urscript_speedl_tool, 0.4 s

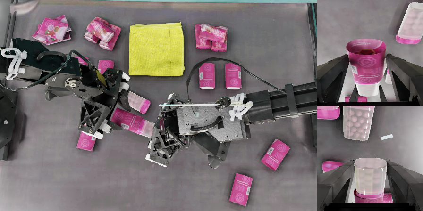R 4 734 144, -22 97 9, -35 0 -94, 34. L -87 733 181, 33 93 -15, 37 1 93, 41. Camera 806, 0 96 28, 100 0 0

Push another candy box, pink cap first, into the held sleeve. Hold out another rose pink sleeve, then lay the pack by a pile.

speedl(in_tool([-0.070, -0.001, 0.021, 0.00, 0.00, 0.00]), a=5) # right
rq_move(163) # right
speedl(in_tool([-0.001, 0.000, -0.001, 0.00, -0.01, 0.01]), a=5) # left
rq_move(135) # left
